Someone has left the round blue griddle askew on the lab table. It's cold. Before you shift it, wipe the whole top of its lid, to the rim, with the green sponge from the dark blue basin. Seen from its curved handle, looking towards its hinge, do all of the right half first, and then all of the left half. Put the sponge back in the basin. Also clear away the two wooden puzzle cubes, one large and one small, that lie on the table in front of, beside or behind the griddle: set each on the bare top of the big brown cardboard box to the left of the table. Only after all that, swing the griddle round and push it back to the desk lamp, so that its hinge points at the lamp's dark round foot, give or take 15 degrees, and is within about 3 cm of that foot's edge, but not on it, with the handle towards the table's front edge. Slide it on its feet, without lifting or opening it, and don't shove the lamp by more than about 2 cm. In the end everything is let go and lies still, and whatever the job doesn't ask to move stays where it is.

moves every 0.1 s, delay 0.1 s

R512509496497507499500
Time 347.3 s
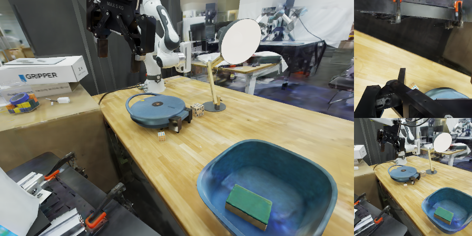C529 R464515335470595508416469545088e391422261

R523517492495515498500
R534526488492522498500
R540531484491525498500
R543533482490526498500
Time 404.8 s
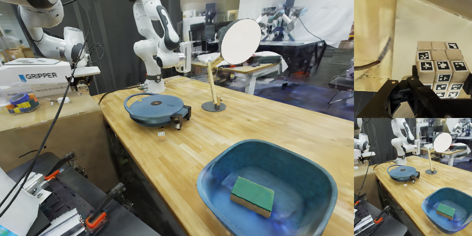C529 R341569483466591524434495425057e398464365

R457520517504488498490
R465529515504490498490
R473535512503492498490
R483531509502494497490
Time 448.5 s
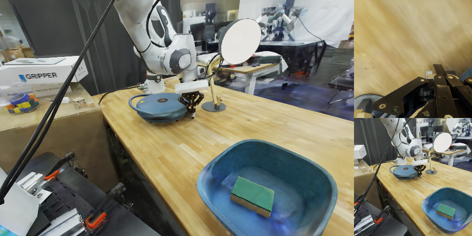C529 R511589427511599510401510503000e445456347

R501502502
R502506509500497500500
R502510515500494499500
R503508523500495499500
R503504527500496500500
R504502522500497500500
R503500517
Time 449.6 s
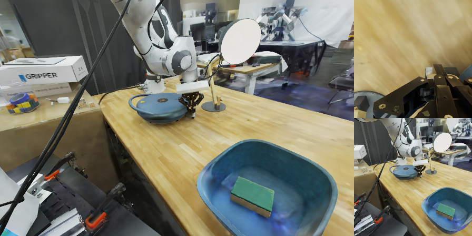C529 R511591430510599508401510500000e446460348

R502495528502497499500
R502495530503496499500
R503495532503495498500
R502496533503494498500
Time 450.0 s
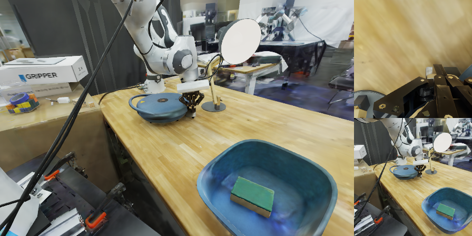C529 R512591431510599508401510499000e447461349

R502496533503493499500
R501496534503493499500
R500496534504492499500
R499497535504492499500
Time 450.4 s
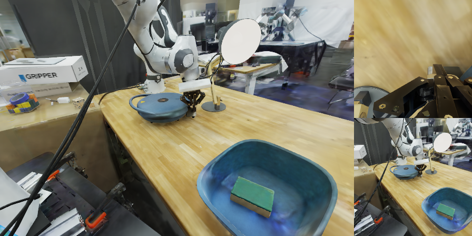C529 R514591433511599507401511496000e447462349

R498497535504492499500
R497497535504492500500
R497497536504492500500
R496497536504493500500
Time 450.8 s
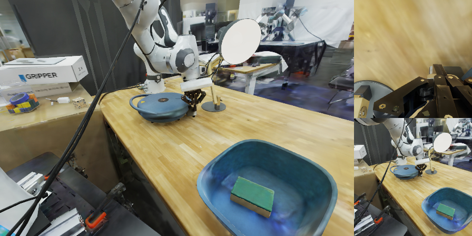C529 R515591435511599508401512492000e447464350

R496497536504493500500
R495498536504492500500
R494497536504492500500
R493498536504492500500
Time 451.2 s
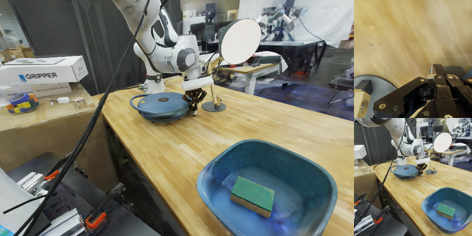C529 R517590437512599508401513489000e448466351

R493498536504492501500
R492498536504492501500
R492498537505492501500
R491498537505492501500
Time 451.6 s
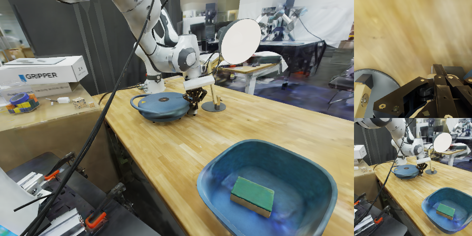C529 R518590439512599508402513485000e448468351

R491498536505492501500
R490498536504492501500
R490498536504492502500
R489498536504492502500
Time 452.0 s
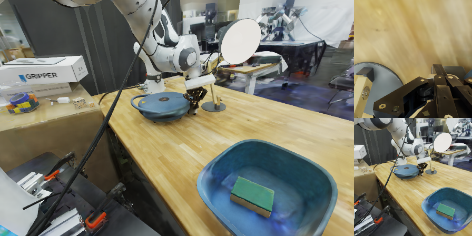C529 R518590442513599509403514481000e449470352

R489499536505492502500
R489499536505492501500
R488499536505492501500
R488499536504492502500
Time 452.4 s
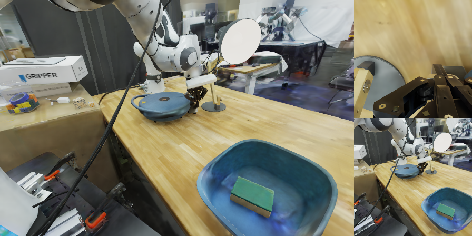C529 R519590444513599509404515477000e449472352

R487499536504492502500
R487499536504492502500
R486499536505492502500
R486499536505492502500
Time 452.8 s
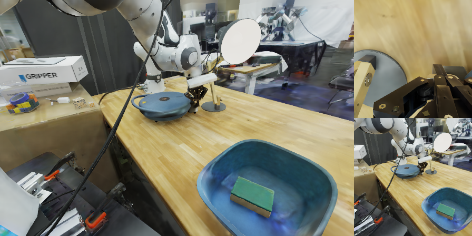C529 R520590447513599510405515474000e449474353

R485499536505492502500
R485499536504492502500
R484499536504492502500
R484499536504492502500
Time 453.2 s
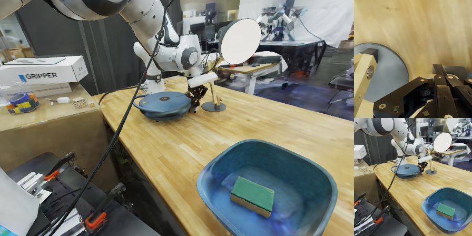C529 R520590449513599510406516471000e450477354

R484500536505492502500
R483500536505492502500
R482500535504492503500
R482499535504492503500
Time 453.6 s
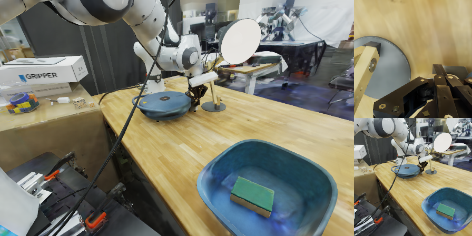C529 R521590452513598511407516467000e450480354

R481499536504491503500
R481500536505491503500
R481500536505491503500
R480500535504492503500
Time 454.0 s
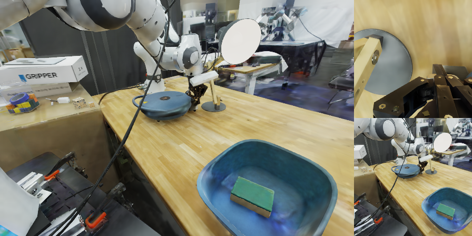C529 R521590454513598512408516463000e450483355

R479500535504492503500
R479500535504492503500
R481500529504492503500
R482500523504493503500
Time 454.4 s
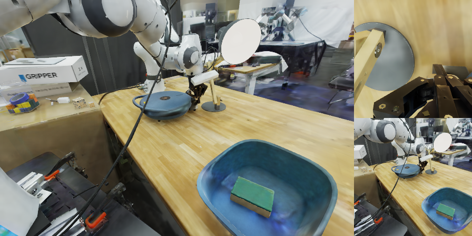C529 R522590456513599512409516461000e450485355

R483500519504494503500
R484500515504495504500
R485499513504495504500
R486499510504495503500
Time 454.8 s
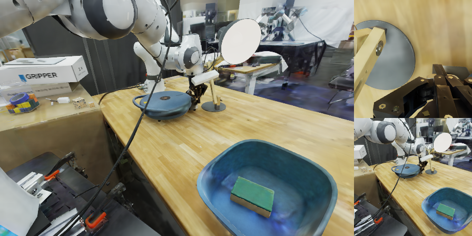C529 R522590457512599512410516460000e451486355

R488499507504495503500
R488499507504496503500
R487498506503496503500
R486497506502496503500
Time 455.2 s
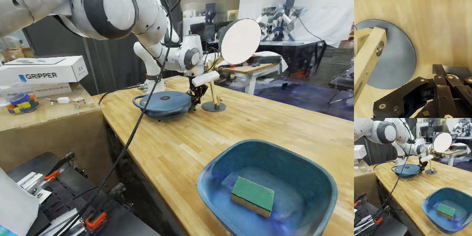C529 R522591457512598514410517460000e451486355

R486497506501496503500
R486496506501496503500
R486496506501496503500
R486496506501496503500
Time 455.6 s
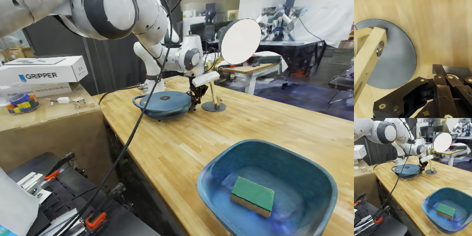C529 R522591457512598514410517459000e451486355

R486497506502497503500
R487497506502499503500
R488498507502499503500
R489498507502500503500
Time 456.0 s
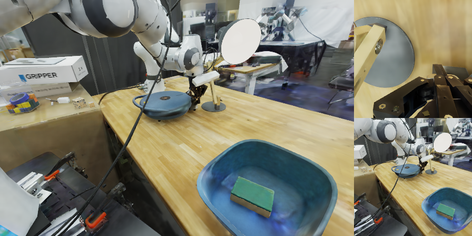C529 R522590457511598514411516456000e451485355

R490498507502500503500
R491499507
R491499507
R491500507
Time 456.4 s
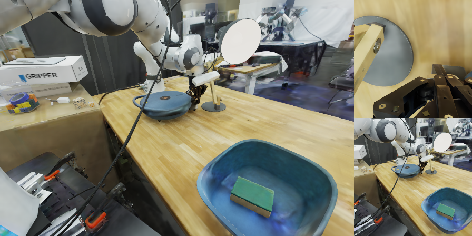C529 R521590457510598515411516457000e451484355

R491499507
R491499507
R491500507
R491500507
R491500507
R491500507
R491500507
R497492502498504497500
R502485497495509492500
R501473498493514488500
R500462499491518484500
R489459497492515485514
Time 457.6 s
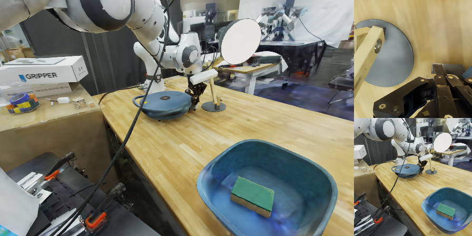C529 R521587457515598512409518463000e448481356

R480460495493512488500
R472469488493507493507
R474477475493504495500
R477483468493503497500
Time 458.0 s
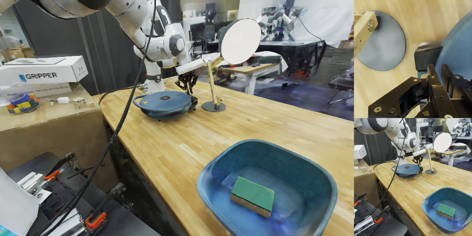C529 R508577461520598508407522469011e440472359

R478485466493502498500
R476485468495501498507
R473486472496501498507
R470487474496501499511
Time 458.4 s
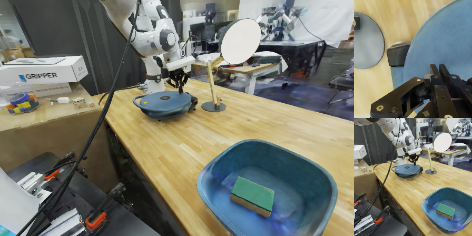C529 R496573456517598504407517467010e434461356

R469488475496501499505
R470489476497500499508
R471490477497500499500
R472491477498501499507
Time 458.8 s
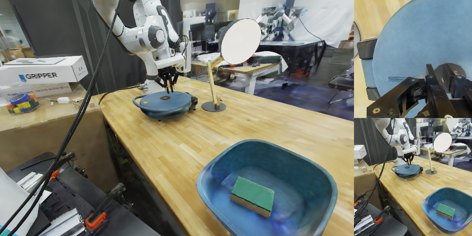C529 R481571453513599503408513464020e430452353

R472492478498501500500
R471492479498501500507
R471492480498501501500
R471492481498502501508
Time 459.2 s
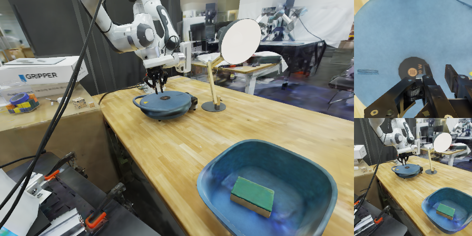C529 R465569448508600502409508460029e425445349

R470492483499502501500
R470492483499502502507
R469492484499502502500
R470492484499502502507
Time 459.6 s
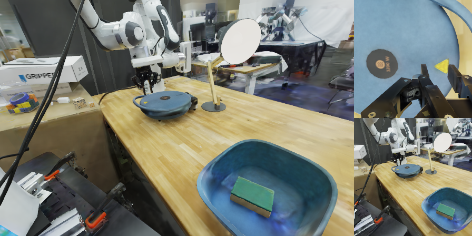C529 R452568445504600501410504457034e422441346

R470492485500503502500
R471498486500503502507
R474503487500503502500
R486505490500503500500
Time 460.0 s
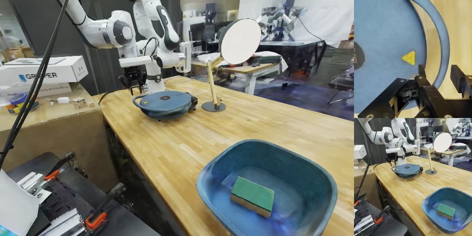C529 R436567441499600500411499454043e418437343

R499513493500504499500
R509517496500505498500
R515520499500505498500
R516520501500505498500
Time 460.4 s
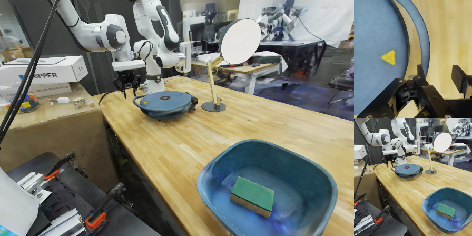C529 R431570439498600500412498453043e417436343

R517520503500505498500
R518519504500505498500
R518517505500505498500
R519515505500505498500
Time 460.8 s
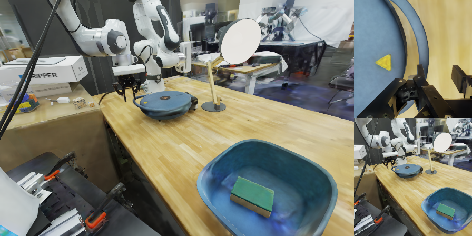C529 R431574438498600500412498453043e418438344

R519514505500505498500
R519516504499505498500
R519516504499505498500
R519516504499505498500
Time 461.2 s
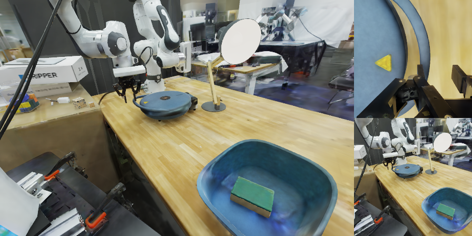C529 R431575438498600501411498454043e418438345

R518516503499505498500
R518515503499505498500
R518515503499505498500
R518515503499505498500
R517515503498504498500
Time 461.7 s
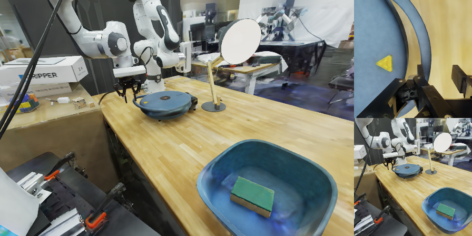C529 R432576438498600501411498455043e418439346

R514511505499502498500
R508501508
R503492507
R500488504
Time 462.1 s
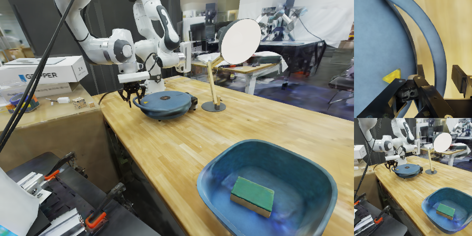C529 R436582439498600500409498458043e420442349

R499489499
R500492494
R501494492
R502496492
